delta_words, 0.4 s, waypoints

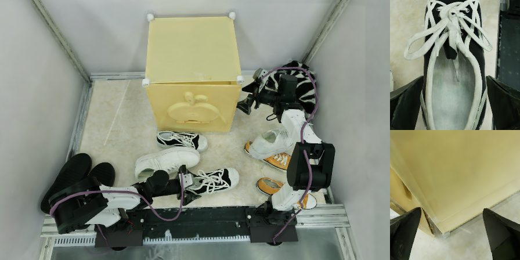R 187 768 566, -86 22 46, 48 2 88, 86. L 5 925 234, 93 30 21, 22 0 -97, 79. Camera 996, 0 88 47, 100 0 0

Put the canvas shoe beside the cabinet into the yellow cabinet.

R down 3 near 1 tipaway 0 L left 29 up 155 away 61 tipaway 1 ccw 5 tipright 9 close 41
